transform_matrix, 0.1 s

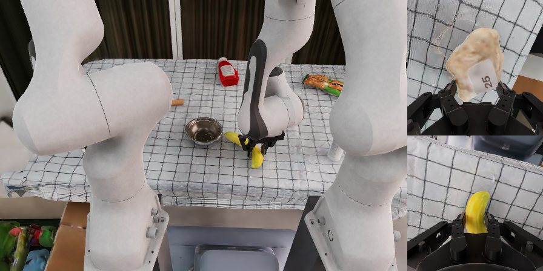R 361 -92 37, 2 1 -100, -21 98 0, 36. L 352 452 45, 0 0 -100, -96 -28 0, 73. Camera -447 65 903, 71 2 -70, 2 -100 0
right matrix: -0.977 -0.211 0.019 0.361 -0.211 0.978 0.006 -0.092 -0.020 0.002 -1.000 0.037; gripper: 0.036
left matrix: 0.283 -0.959 0.002 0.352 -0.959 -0.283 0.000 0.452 0.000 -0.002 -1.000 0.045; gripper: 0.073

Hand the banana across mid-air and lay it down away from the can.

right matrix: -0.968 -0.252 0.003 0.365 -0.252 0.968 0.000 -0.106 -0.003 -0.001 -1.000 0.076; gripper: 0.000
left matrix: 0.241 -0.970 -0.006 0.361 -0.970 -0.241 0.000 0.411 -0.002 0.006 -1.000 0.078; gripper: 0.033
